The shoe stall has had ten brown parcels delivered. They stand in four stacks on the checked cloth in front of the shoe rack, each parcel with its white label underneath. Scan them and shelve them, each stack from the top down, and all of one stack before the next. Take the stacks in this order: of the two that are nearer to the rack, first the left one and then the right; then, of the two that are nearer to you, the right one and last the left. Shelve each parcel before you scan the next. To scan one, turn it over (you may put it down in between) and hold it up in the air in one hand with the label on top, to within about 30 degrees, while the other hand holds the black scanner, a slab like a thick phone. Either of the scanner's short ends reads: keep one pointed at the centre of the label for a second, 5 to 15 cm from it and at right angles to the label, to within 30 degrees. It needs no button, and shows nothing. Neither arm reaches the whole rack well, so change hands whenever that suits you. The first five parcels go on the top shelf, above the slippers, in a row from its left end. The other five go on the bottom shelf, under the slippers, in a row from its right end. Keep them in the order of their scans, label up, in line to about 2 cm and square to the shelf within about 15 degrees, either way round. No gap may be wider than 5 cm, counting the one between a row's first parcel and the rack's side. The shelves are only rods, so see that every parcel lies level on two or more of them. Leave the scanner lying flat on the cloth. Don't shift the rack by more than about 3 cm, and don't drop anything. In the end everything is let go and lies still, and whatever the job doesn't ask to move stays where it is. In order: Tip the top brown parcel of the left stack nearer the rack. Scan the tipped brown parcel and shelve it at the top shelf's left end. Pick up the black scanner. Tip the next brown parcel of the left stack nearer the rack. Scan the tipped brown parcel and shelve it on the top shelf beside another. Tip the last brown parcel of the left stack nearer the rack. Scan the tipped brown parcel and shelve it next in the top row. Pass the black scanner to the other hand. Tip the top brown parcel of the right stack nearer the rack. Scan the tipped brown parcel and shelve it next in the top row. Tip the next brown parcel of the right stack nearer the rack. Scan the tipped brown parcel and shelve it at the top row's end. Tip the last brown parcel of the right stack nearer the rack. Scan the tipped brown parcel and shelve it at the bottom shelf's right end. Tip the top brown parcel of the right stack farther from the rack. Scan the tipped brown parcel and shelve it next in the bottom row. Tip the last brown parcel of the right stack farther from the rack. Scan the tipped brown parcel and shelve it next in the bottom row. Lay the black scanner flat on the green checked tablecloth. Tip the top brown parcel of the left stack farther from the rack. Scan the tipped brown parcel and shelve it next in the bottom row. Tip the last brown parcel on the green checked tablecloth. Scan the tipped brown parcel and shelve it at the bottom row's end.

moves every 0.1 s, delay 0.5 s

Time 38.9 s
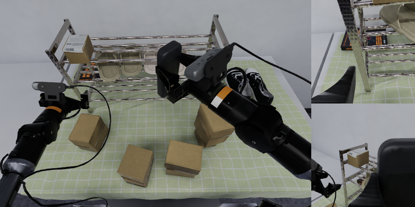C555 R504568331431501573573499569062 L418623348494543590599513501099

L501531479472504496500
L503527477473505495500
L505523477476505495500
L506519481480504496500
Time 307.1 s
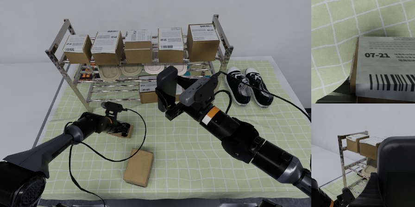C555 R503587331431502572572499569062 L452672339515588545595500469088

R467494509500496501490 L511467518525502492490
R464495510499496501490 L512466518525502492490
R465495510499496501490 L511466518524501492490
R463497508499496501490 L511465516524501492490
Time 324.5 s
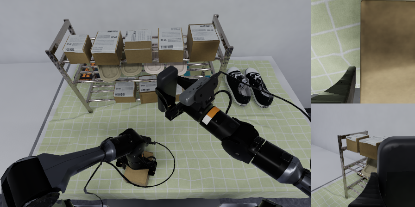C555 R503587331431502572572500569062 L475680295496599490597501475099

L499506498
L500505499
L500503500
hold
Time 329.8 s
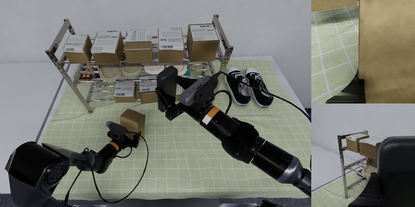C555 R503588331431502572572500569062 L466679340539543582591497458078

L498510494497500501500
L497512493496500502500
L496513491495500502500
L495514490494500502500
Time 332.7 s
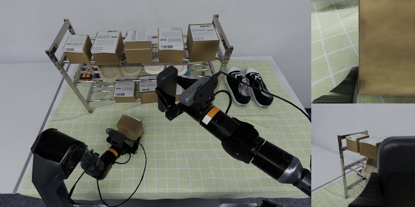C555 R503588331431502572572500569062 L464685338538544581590500457092

L500486500483500508500
L499488499482500508500
L499493498480500509500
L500498497478500509500
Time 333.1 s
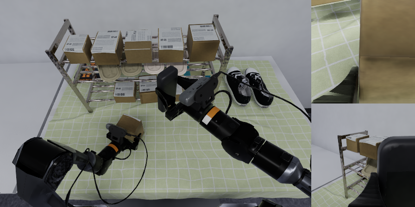C555 R503588331431502572572500569062 L465679340537550578590500457092

L499501495477501510500
L498501493476500510500
L497502493476500511500
L497504492476500511500
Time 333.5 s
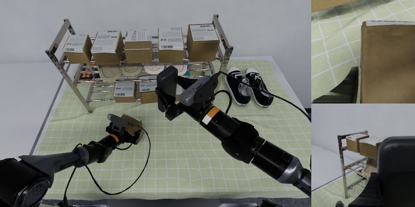C555 R503588331431502572572500569062 L465674341532565569591499458092

L497507492475501511500
L498507491475501511500
L498507491475501511500
L498506491475501511500
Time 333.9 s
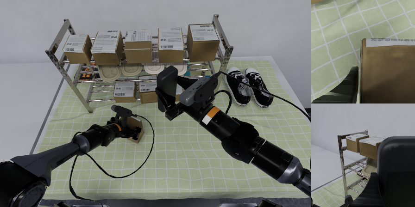C555 R503588331431502572572500569062 L465672341525582551591499458092

L498506491476501511500
L498505490477501510500
L498504490481501508500
L499503490485501507500
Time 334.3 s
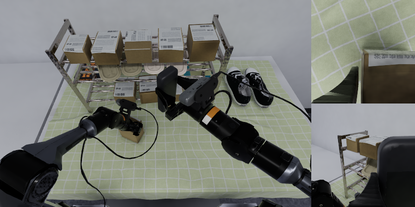C555 R503588331431502572572500569062 L465673342514594530591499459092

L499502491490501504466
L499501492494501503466
L499501492496501502480
L499501493496501502482
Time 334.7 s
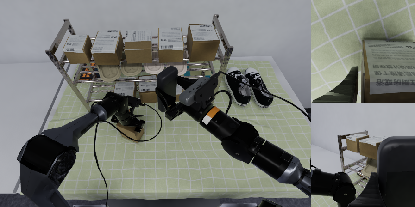C555 R503588331431502572572500569062 L465674341504600508591499459092

L500501493496501501483
L500501493496501501483
L499501493497501501490
L500501494
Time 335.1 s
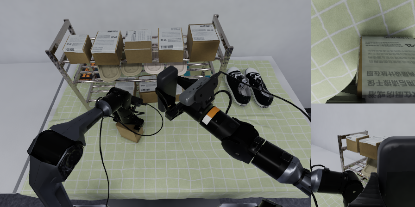C555 R503588331431502572572500569062 L465674341502600503591499459077

L500501496
L500501497
L500501497
L500501498
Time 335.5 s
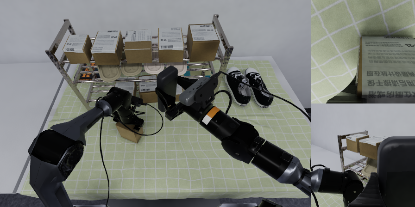C555 R503588331431502572572500569062 L465674341502600502591499459077

L500501498
L500501498
hold
hold
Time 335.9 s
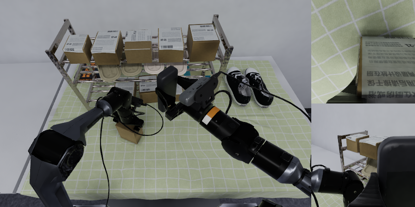C555 R503588331431502572572500569062 L465674340501600501591499459077

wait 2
L500495499501500499490
L500490500503500499490
L501480501509500496490
L502470505515500493490
L503468511522499491490
L505471518526499489490
L506480520528499488490
L505486520528499488490
L504487519529499487490
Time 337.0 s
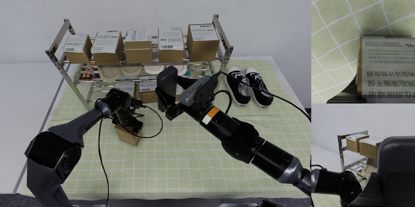C555 R503588331431502572572500569062 L464672336501600501591499458077

L504484519529499487490
L502480518530499487490
L501477516530498487490
R494498503 L500474514530498487490
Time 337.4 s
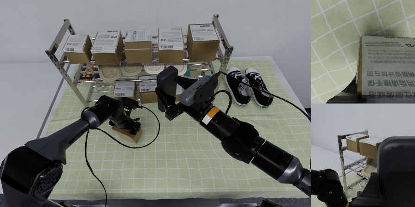C555 R503588331431502572572500569062 L464669336511597522591499458077

R488497506500499500490 L499472512530498487490
R476493511500498500490 L500470515530498487490
R467490514499496501490 L501469518529498488490
R470491511499496501490 L502470519525498489490
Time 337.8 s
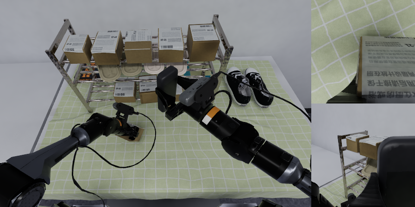C555 R503588331431502572572500569062 L464670336522587543590499457077

R469494511498496502490 L502468521524498490490
R465496511498496501490 L503467523524498490490
R466496511498496501490 L503467522523498490490
R464498510498496501490 L503466521524499490490
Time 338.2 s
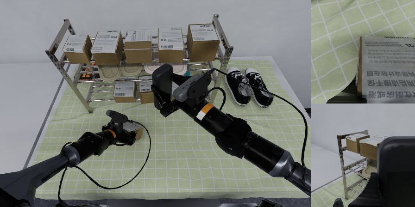C555 R497587335430503572572500570062 L463669334530573561590499457077

R462499510497496501490 L502467518524499490490
R465499509498496501490 L501468516523499490490
R468501507498497501490 L501466514522499490490
R471501506498497502490 L500466512521499490490
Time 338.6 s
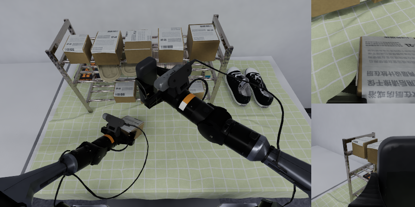C555 R486586340427503569569502573062 L463666336534560573591499458077

R474501504498497501490 L500466510520499491490
R479499503498498501490 L500468509519499492490
R487498500 L501472510515499494490
R490497499 L500470508515499494490
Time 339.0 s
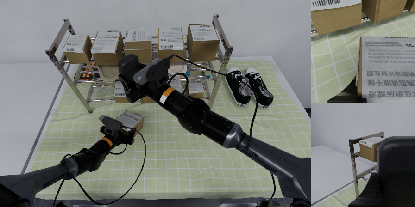C555 R474587344425504566566504575062 L463663338537545581591500458077

R492496499500499501490 L498469507516499493490
R492496500 L497469505517498493490
R492496500 L498468505517499493490
R494496499500498501490 L498470506515499493490
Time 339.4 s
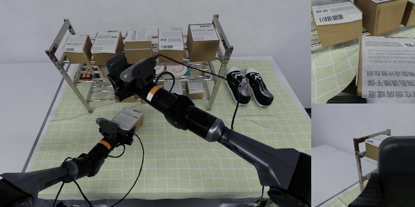C555 R467589346423505564564507576062 L463660338539533586591500458077

R496495497 L498470505515499494490
R499495497 L498471504515499494490
R500494498 L498472504514499494490
R500494498 L499474505512499495490
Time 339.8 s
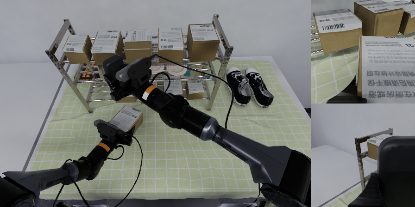C555 R464590347423505564564507577062 L463657338540525588591500459077

R500494498 L499476507510499496490
R501495498 L499478507509499496490
R501496499 L498479507509499496490
R501497499 L499479507509499496490
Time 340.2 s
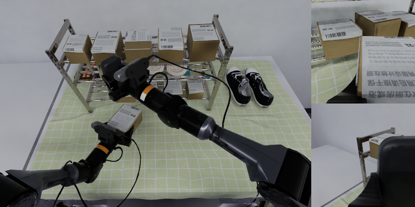C555 R463591347422505563563508577062 L462654337541518590591500459077

R501497499 L499479507508499496490
R501497499 L500482506507499497490
R501497499 L500486505505500498490
R501498499 L501489503504500499490
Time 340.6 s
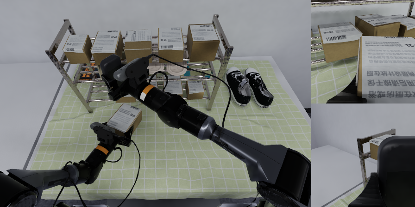C555 R463590347422505562563508578062 L462654337541516590591500459077

R501498499 L500494502
L501496500
L501498500
hold
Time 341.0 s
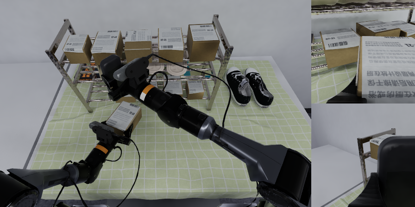C555 R463590347422505562563508578062 L462650338540511591591500460077

hold
hold
R501508503499501497490 L494502505500498500490
R503516506497502495490 L488504510499495500490
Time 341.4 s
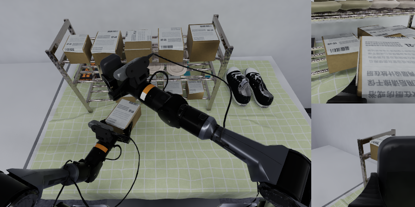C555 R463589346422505562563508578062 L462649339540509591592500460077

R507528510494503491490 L477507517498492500490
R510540513492503488490 L468513521497489501490
R512544515491503487490 L466515522496488501490
R515546516491504487490 L466516520496488501490
R517547516491504487490 L463516520496488501490
R518550515490504486490 L460517519496488501490
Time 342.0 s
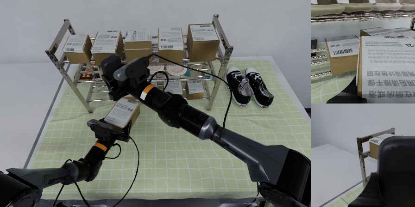C555 R463591347423508563563508577062 L459649341536508593593500464077

R513539512492503489490 L471514514497491500490
R514540510492503489490 L472514512497491500490
R517542510491504489490 L469514513497491500490
R521548510490504487490 L463515515497489500490
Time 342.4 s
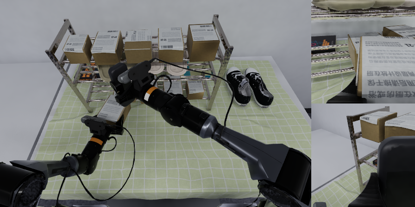C555 R468603350427523564567507574062 L448652348523511597597500476077

R517539509492504490490 L472512511497492500490
R518540507491503489490 L479511515499494499490
R520542506490504489490 L482510521500495499490
R524548506489504487490 L481511526500494499490
